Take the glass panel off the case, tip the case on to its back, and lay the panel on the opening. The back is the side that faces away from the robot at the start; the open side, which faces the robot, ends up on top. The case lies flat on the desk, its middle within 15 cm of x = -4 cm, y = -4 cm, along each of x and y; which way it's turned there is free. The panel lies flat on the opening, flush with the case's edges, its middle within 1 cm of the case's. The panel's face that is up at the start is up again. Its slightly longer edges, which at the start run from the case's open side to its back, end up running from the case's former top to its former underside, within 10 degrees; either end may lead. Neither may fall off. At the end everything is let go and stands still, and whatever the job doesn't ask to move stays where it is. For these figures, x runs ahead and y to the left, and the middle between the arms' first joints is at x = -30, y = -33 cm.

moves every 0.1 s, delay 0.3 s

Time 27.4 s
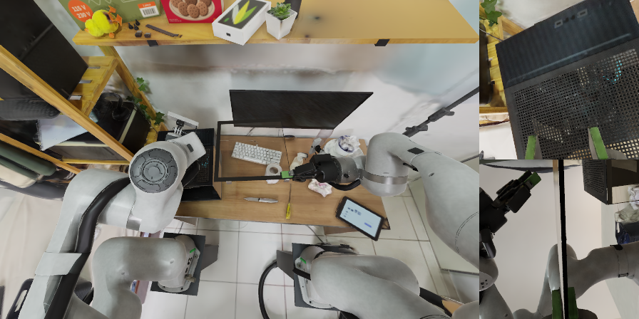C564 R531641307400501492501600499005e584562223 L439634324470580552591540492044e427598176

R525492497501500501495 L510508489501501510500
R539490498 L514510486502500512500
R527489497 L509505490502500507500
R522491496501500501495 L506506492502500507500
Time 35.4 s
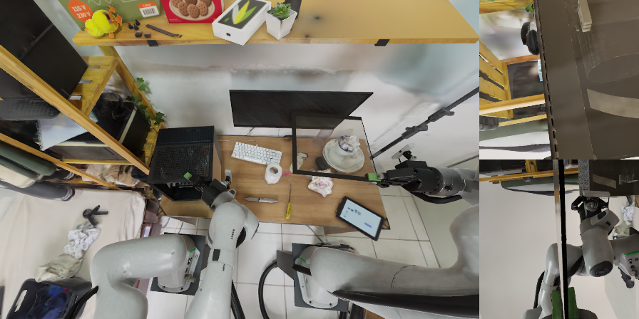C564 R596634302400500507500600500005e594564242 L436666318421507561502600490005e451606177

L507476474488501501495e448485499
L507477477488501501494e455488502
L506481483489501501495
L506483489489502501495
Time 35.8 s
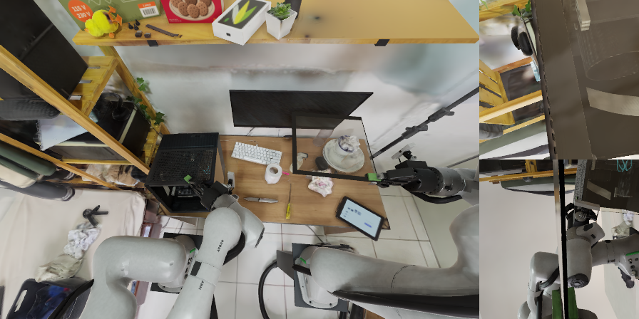C564 R596634302400500507500600500005e594564242 L440658310422519560501596472005e434600176

L503487498492501501495
L501490504495500500495
L499491507496499501494
L500492507496500501495
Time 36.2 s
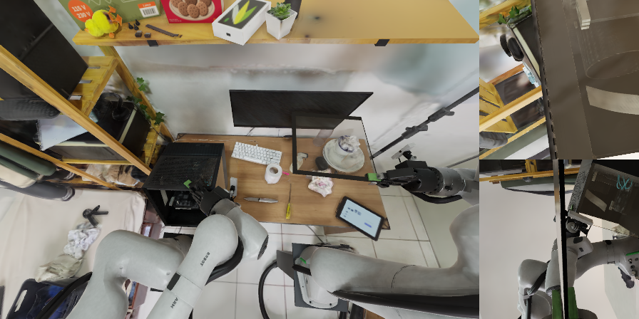C564 R596634302400500507500600500005e594564242 L443653304425529559500590456005e422596177

L500493504
L500494501e499492506
L500495499e499493505
L500495499
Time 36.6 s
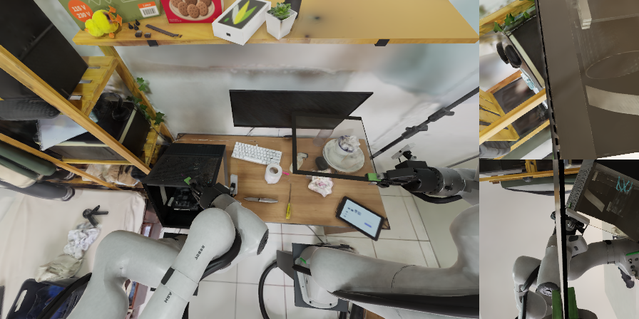C564 R596634302400500507500600500005e594564242 L444651306425532558499587450005e422595178

L500495499
L500495500
L500495500
L500495500
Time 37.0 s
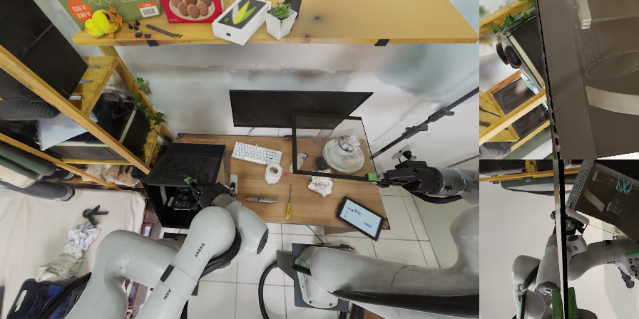C564 R596634302400500507500600500005e594564242 L444651306425533558499587450005e421593179

L499495500
L499495500
L499496500
L500497500
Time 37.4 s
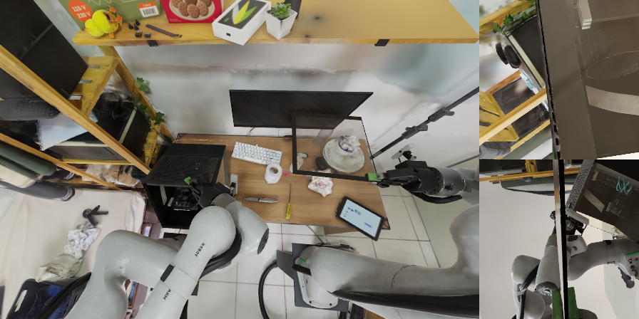C564 R596634302400500507500600500005e594564242 L444651306425533558499586450005e421593179

L500497501
L500497501
L500498500
hold
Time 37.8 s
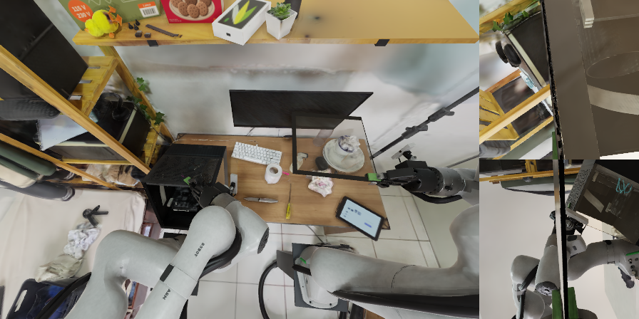C564 R596634302400500507500600500005e594564242 L443650306425533557499586450005e421593179

hold
hold
hold
L501501504495501501495
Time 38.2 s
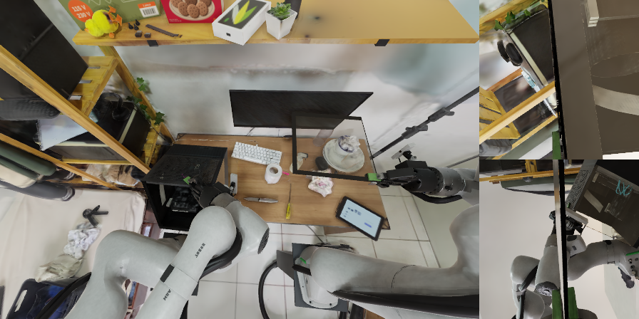C564 R596634302400500507500600500005e594564242 L443650306425532558499587450005e421593179

L502502509490502502495
L503502513491506498495
L504503514494509494495
L504503513495513491495
L503504513494514490495
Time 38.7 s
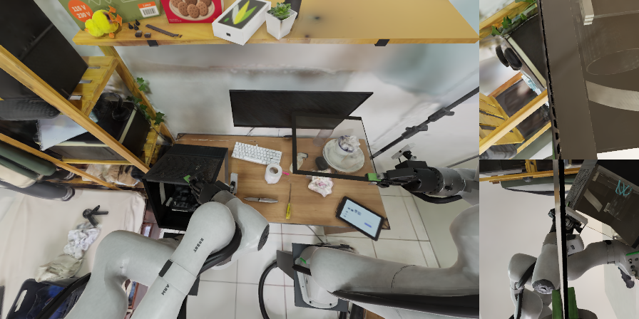C564 R596634302400500507500600500005e594564242 L444649308425535557496583444005e421592180

L504504516494515488495
L503504517494514488495e468507501
L504505516494514488495e470507503
L504506516493513488495
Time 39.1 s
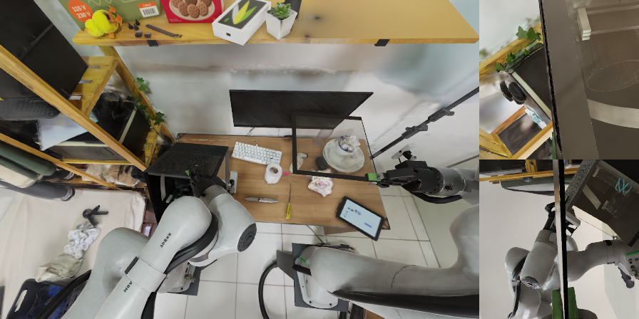C564 R596634302400500507500600500005e594564242 L445649314441547565495579439005e411594180

L505506516493513486494
L505507515493513486493e402490574
L507507515493514485492e407509571
L507506518493515484491e431524549
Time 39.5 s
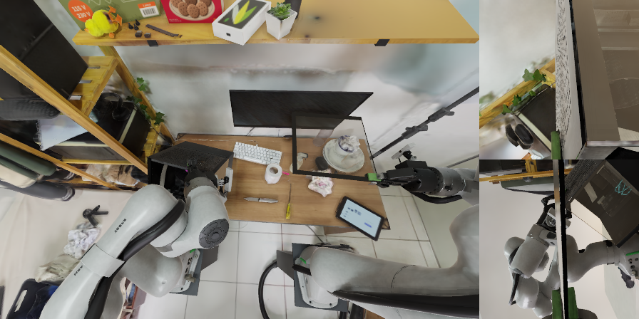C564 R596634302400500507500600500005e594564242 L445648322461559570494575434007e395596184

L505504520493515484490e458529523
L505504517494514485489
L505503524493506492488
L506503532491501497488
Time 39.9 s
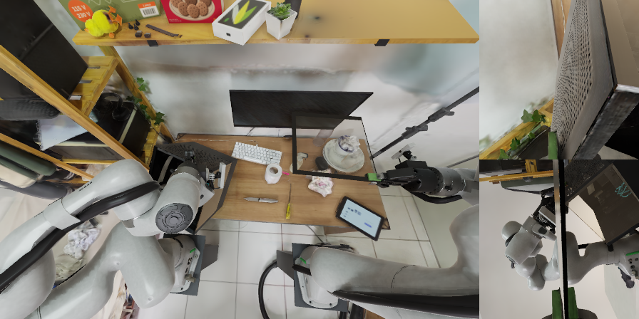C564 R596634302400500507500600500005e594564242 L447650328486571569495569428011e367596205

L510503525492500500490
L515503523493502498490
L513502524493502496490
L511502528492501497490
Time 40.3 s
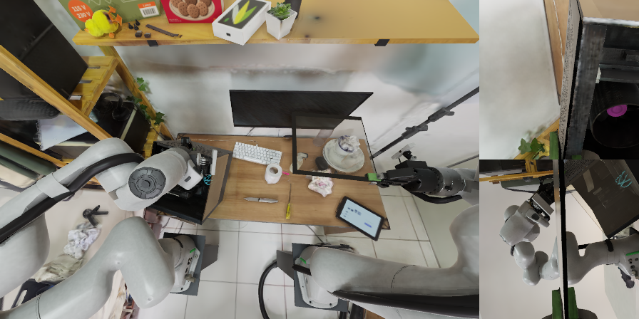C564 R596634302400500507500600500005e594564242 L446651339496579562494562421010e365593212

L510504531492499499491
L512506529492500498492
L510505528492500497492
L508507530492499497492
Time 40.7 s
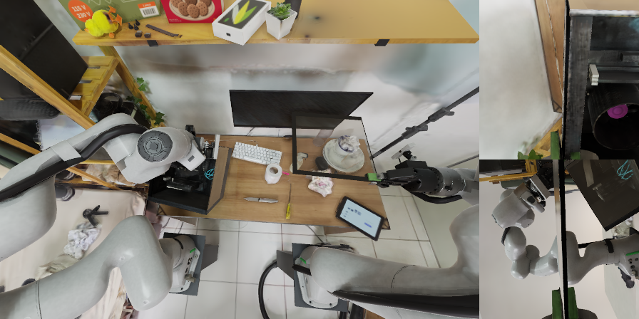C564 R596634302400500507500600500005e594564242 L446653349495585553494552415008e371581227

L508509529491499497492
L508511532491499497493
L507513532491498498493
L506514531491498498493
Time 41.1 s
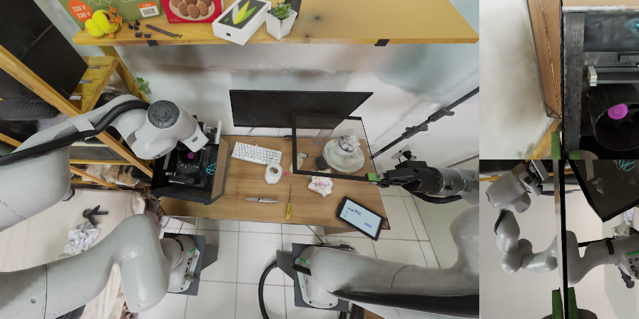C564 R596634302400500507500600500005e594564242 L446657361494591542495542409007e380573241

L505514530491498497493
L505515530491498497493
L505517530491498497493
L506515526492498498494
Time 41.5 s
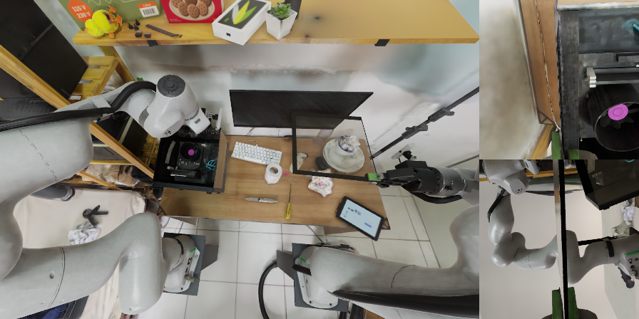C564 R596634302400500507500600500005e594564242 L444663374493596529498528404006e393568255

L507511521494498498494e534501524
L507508516496499498494e507506522
L506511518496499498494
L505509516497498498494
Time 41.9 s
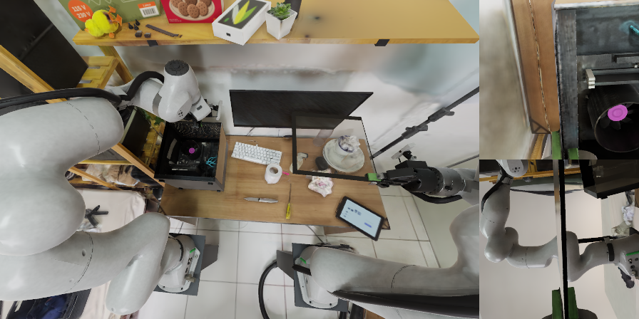C564 R596634302400500507500600500005e594564242 L443670384493599515499515401006e407567268

L505509516496498498494
L506506512497498498494
L508504511498499499494
L508503509499499499494
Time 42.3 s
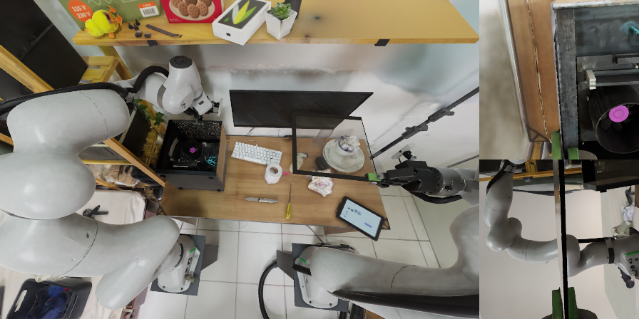C564 R596634302400500507500600500005e594564242 L443676389494600508500508400006e404572279

L509505509499499498494
L509508510
L500500500500500500495
L500500500
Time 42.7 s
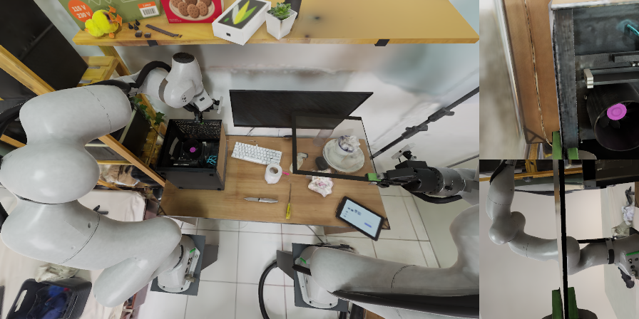C564 R596634302400500507500600500005e594564242 L442678392492600502500502400005e402576285

L503499498
L505499498
L505499498
L505499498
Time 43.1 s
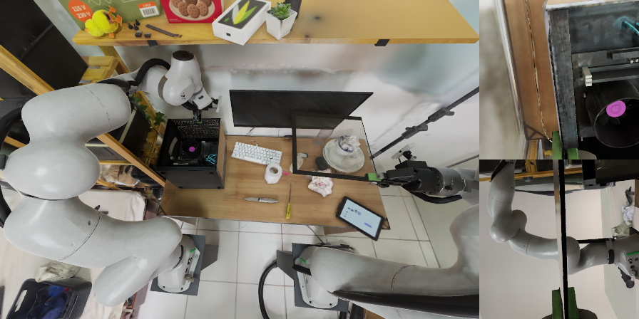C564 R596634302400500507500600500005e594564242 L440678393491600501500501400005e401577287

L505499498500499499514
L505499498
L505499498
L503500500501500500492
L502502500500500499487
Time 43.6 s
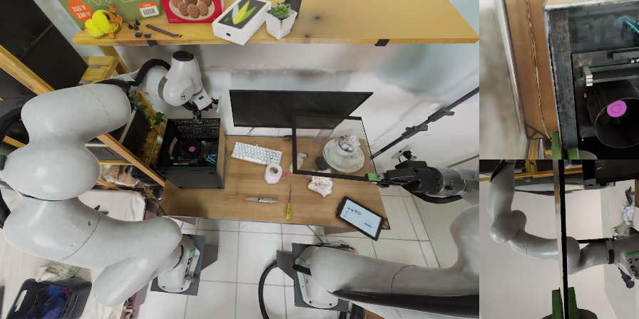C564 R596634302400500507500600500005e594564242 L440677393491600501500501400010e401577287

L501501500500500500491
L500500500
hold
hold
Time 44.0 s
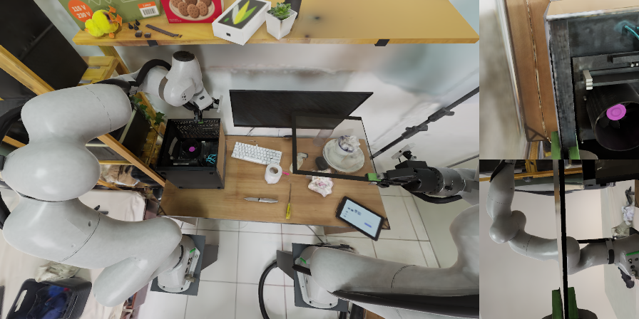C564 R596634302400500507500600500005e594564242 L442677393492600502501502400007e402576286

hold
hold
L500504500
L500508500
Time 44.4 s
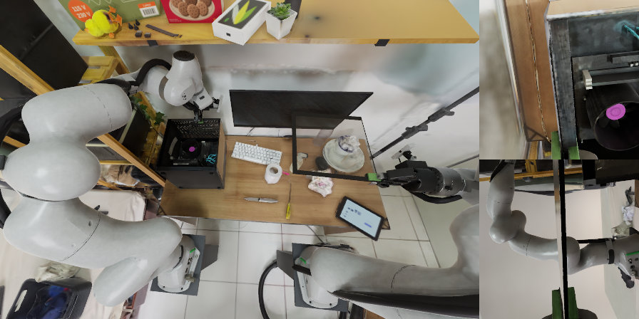C564 R596634302400500507500600500005e594564242 L441677393492600501501502400007e402577287

L500510499
L501510498
L500505496
L500503494
L499502491
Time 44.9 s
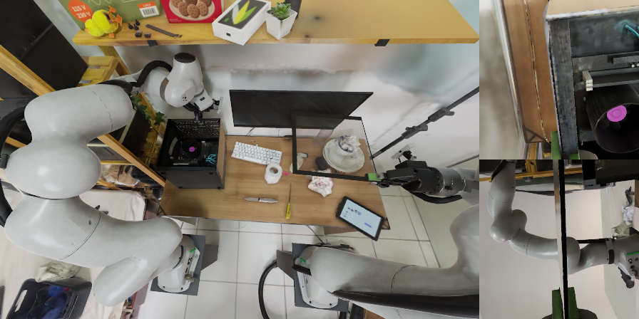C564 R596634302400500507500600500005e594564242 L441679393491600501500501400007e401577287

L499502488
L498503484
L498502484
L497502481
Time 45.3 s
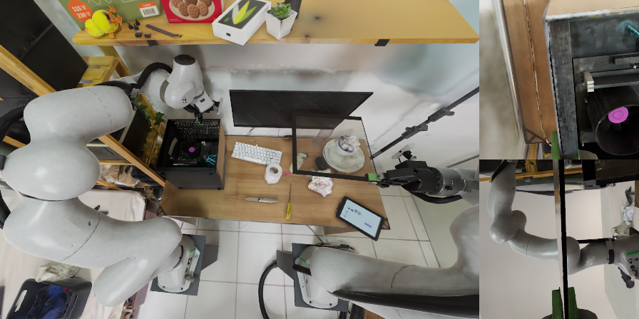C564 R596634302400500507500600500005e594564242 L441680392491600502500502400007e401576286

L497502480
L496502478
L496502478
L496502477e505489478
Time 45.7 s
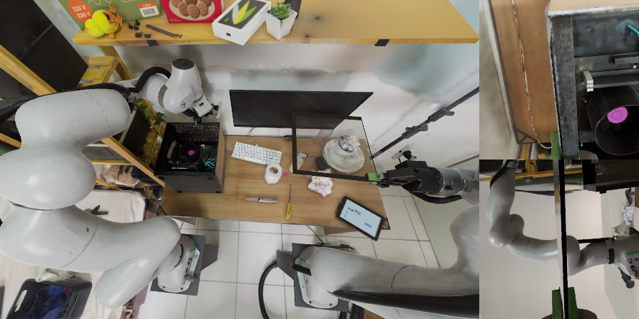C564 R596634302400500507500600500005e594564242 L440680386491600502501502400007e403573281

L497501478e506490478
L498502485
L498501488
L499501488
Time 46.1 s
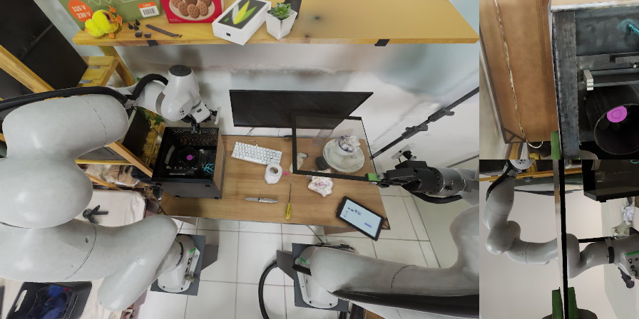C564 R596634302400500507500600500005e594564242 L439680379491600502501502400007e406569274

L497501486
L498502491
L499502492
L499502491
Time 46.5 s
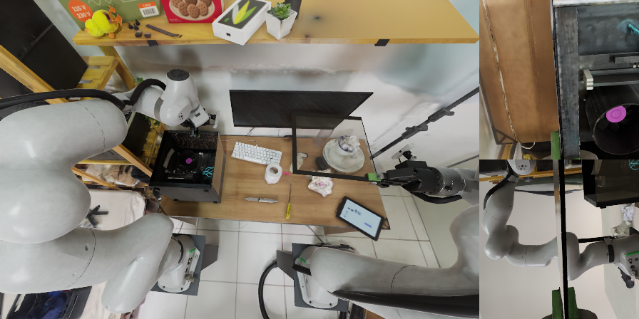C564 R596634302400500507500600500005e594564242 L438680374491600502500502400007e408567269

L498503490
L499503492
L500503497500500499509e495501499
L501503501500500499509e498501502
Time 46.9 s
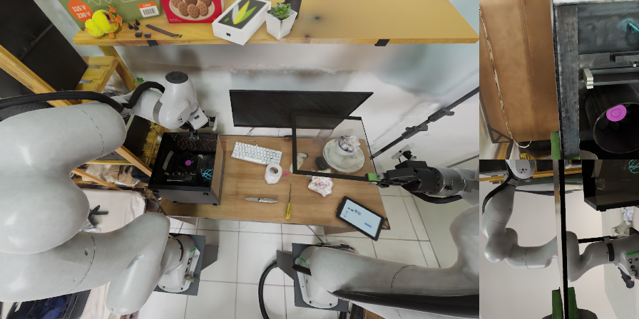C564 R596634302400500507500600500005e594564242 L438680371491600502500502400007e408566266

L501502502501500499506
L502499504
L500499502
hold
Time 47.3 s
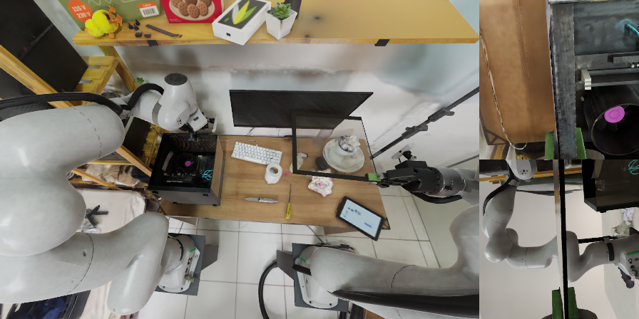C564 R596634302400500507500600500005e594564242 L438681370492600501501501400016e408566266

hold
hold
hold
L500498503500500500510
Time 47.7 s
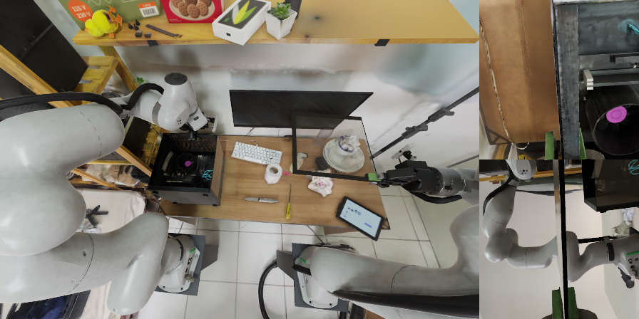C564 R596634302400500507500600500005e594564242 L438680370492600502501502400016e408566266

L501495504500500500510
L501485503500500500516
L500478501499500500509
L499479499500494498515
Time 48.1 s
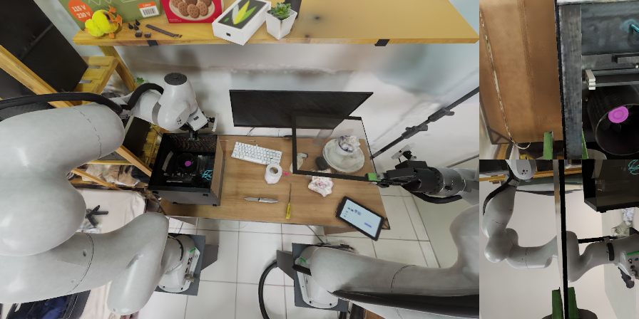C564 R596634302400500507500600500005e594564242 L438680371492600502500503400022e407566266

L500486497502488497509
L500490494504484496506
L501489493504483496500
L500487490504483495500
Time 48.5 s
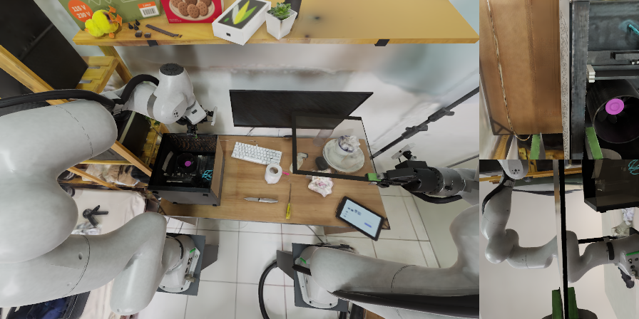C564 R596634302400500507500600500005e594564242 L438672372493600503507503400040e405566263

L499487488504483495500
L498487485504483496500
L498488484504483496500
L499487481503483496500
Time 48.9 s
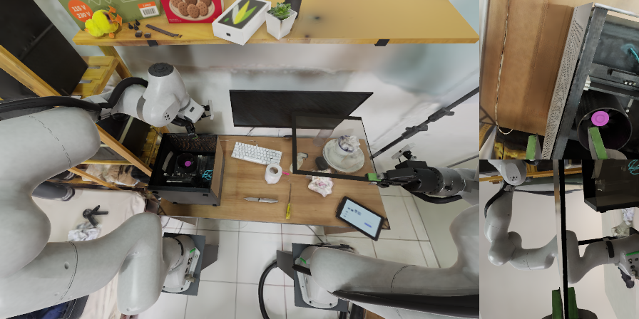C564 R596634302400500507500600500005e594564242 L438667369499600507533507406044e397567257

L498485480503483495500
L496483477504483496500
L496482475504483496500
L497481472504483496500
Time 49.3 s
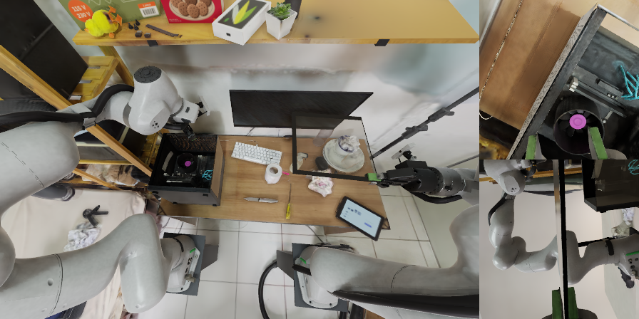C564 R596634302400500507500600500005e594564242 L437662362503599513557509418044e389569247

L496479472503483496500
L494475470503483496500
L494473468504483496500
L494469466504483496500e495521452
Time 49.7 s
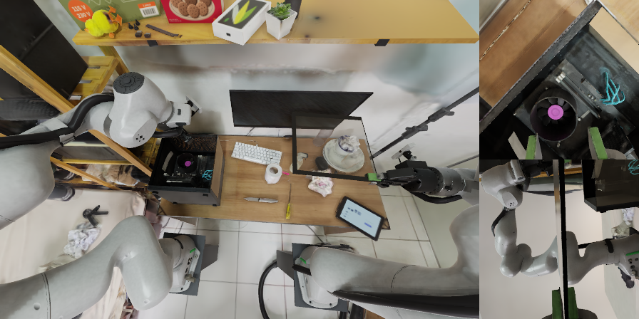C564 R596634302400500507500600500005e594564242 L436653352505598520576509436044e381574232

L494468463503483496500e499522452
L494464463503484495500
L494461463503484495500
L493460463503485495500
